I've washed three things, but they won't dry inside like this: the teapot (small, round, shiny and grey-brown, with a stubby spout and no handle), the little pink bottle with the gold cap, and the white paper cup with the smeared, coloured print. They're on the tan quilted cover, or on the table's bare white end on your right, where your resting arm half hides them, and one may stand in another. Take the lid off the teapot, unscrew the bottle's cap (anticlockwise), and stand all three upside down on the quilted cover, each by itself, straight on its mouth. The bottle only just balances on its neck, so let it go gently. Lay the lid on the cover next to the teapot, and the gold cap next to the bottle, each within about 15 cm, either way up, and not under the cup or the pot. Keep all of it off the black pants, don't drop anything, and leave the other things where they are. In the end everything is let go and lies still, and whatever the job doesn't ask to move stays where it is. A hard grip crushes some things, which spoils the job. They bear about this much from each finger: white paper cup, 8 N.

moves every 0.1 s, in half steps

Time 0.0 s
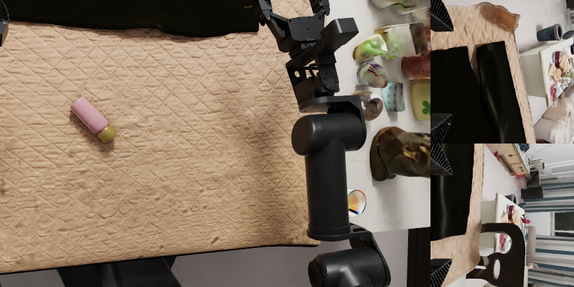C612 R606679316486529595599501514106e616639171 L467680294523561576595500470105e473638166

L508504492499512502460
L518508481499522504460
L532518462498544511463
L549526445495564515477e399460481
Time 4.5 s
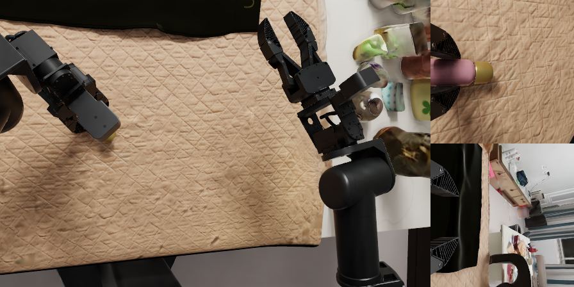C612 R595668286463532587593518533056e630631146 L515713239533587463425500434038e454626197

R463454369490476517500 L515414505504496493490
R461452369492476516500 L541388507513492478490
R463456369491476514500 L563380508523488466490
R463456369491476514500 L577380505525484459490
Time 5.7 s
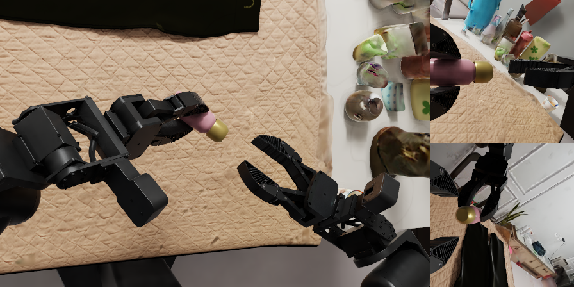C612 R570646229424526559564548560056e640600112 L552654243586549512470568433038e445624169

R490498500 L506488499
L500496502
L500494502
L500494502
L500494502
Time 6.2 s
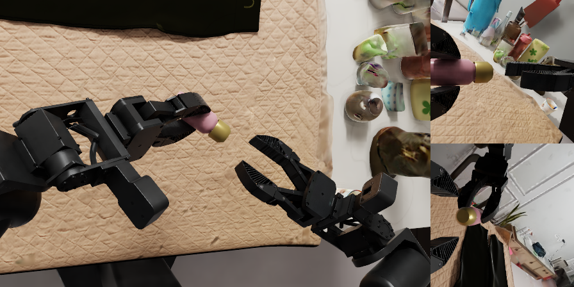C612 R569646229424526559563548560056e640601113 L552653243587548512471569433038e445624168

L502496500
hold
hold
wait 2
R484500512
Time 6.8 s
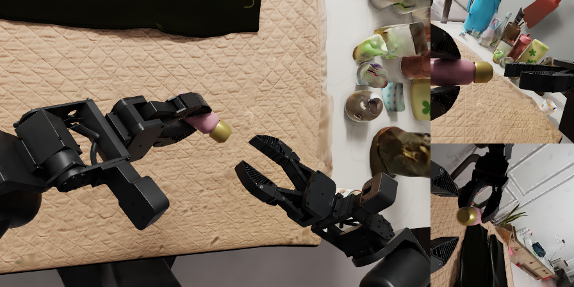C612 R569646229424526559563548560056e640602114 L553653243587548512472569433038e445624168

R469502526
R453504538
R446508543
R462508531
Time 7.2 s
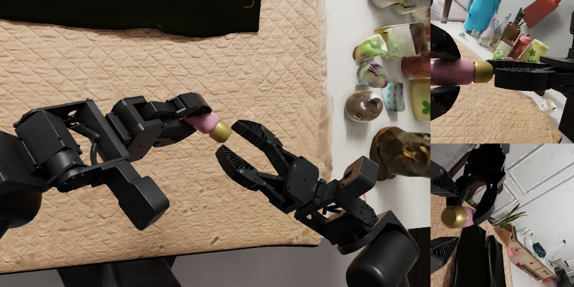C612 R561648236424526559563548561056e639610120 L553653243587548512472569433038e445624168

R477504518
R493506506
R499504502
R500504502
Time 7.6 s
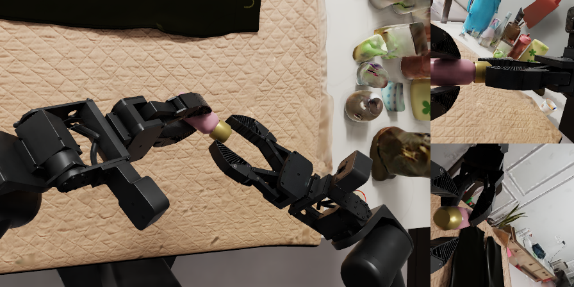C612 R559648238423526559563548561056e638613122 L553653243587548512472569433038e445624168

hold
R502504500
R502504500
hold
R502502500500500500461
